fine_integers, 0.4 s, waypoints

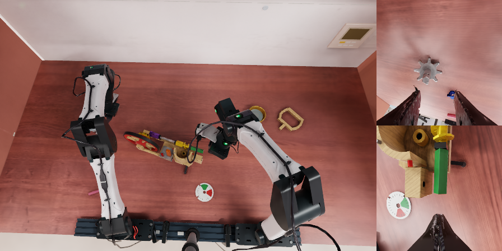R 280 -55 117, -13 36 -92, 92 -30 -25, 0. L 410 390 72, -33 30 -89, -15 -95 -26, 35. Camera 47 17 934, 38 2 -93, 4 -100 -1
28043,-5483,11727,-22634,-15751,-1440,0,40970,38990,7191,-27986,1518,5192,3462

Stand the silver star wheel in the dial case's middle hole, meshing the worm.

28040,-5459,11721,-22621,-15746,-1456,0,40960,40579,6928,-27645,3029,5579,3466
